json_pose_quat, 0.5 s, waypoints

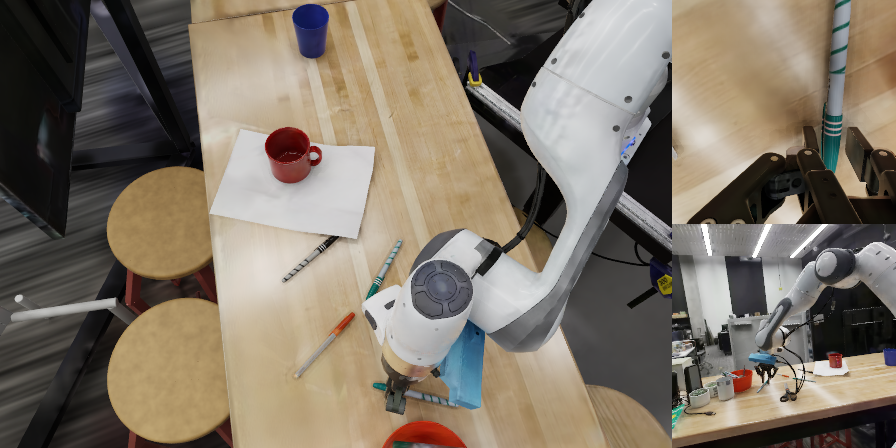R 694 84 16, 14 7 -99, 82 55 15, 28. Camera 863 129 896, -30 -33 -89, -74 67 0
{"arm": {"position": [0.694, 0.084, 0.016], "rotation": [0.047, 0.470, 0.879, 0.063], "gripper": 0.028}}

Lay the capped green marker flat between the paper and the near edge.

{"arm": {"position": [0.692, 0.090, 0.015], "rotation": [0.038, 0.466, 0.881, 0.074]}}
